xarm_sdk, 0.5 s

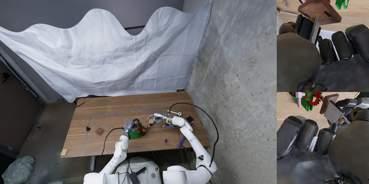R 468 -140 250, -40 72 -57, -91 -28 29, 43, tips -73 -139 221, -72 -193 222, -31 -144 124, -10 -148 121, 4 -150 111. L 489 -42 190, 28 -66 -70, 93 38 1, 57, tips -58 129 229, -57 199 230, -23 143 133, -4 147 129, 11 154 118. Camera -90 -40 1311, 67 -1 -75, -6 -100 -3
right.set_servo_cartesian([468.5, -139.9, 250.2, 152.7, 50.3, -94.7])
right.set_gripper_position(383)
right.move_thumb(-73.2, -139.5, 220.6)
right.move_index(-72.2, -192.5, 221.8)
right.move_middle(-31.4, -143.9, 124.3)
right.move_ring(-9.9, -148.2, 121.4)
right.move_little(4.3, -149.5, 110.8)
left.set_servo_cartesian([488.6, -42.5, 190.0, 179.2, 45.5, 111.6])
left.set_gripper_position(517)
left.move_thumb(-58.3, 128.5, 228.5)
left.move_index(-57.3, 198.6, 229.9)
left.move_middle(-22.8, 143.2, 133.2)
left.move_ring(-3.5, 147.1, 129.3)
left.move_little(10.6, 154.4, 117.5)

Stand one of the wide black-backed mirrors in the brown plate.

right.set_servo_cartesian([468.4, -139.8, 250.2, 152.7, 50.3, -94.6])
right.set_gripper_position(400)
right.move_thumb(-72.9, -140.3, 220.5)
right.move_index(-71.9, -192.0, 221.8)
right.move_middle(-31.4, -144.0, 124.1)
right.move_ring(-9.9, -148.0, 121.6)
right.move_little(4.2, -149.7, 110.6)
left.set_servo_cartesian([488.6, -43.3, 180.2, 179.5, 45.5, 111.6])
left.set_gripper_position(129)
left.move_thumb(-58.3, 128.5, 228.6)
left.move_index(-57.4, 198.7, 229.9)
left.move_middle(-22.8, 143.3, 133.0)
left.move_little(10.5, 154.5, 117.4)
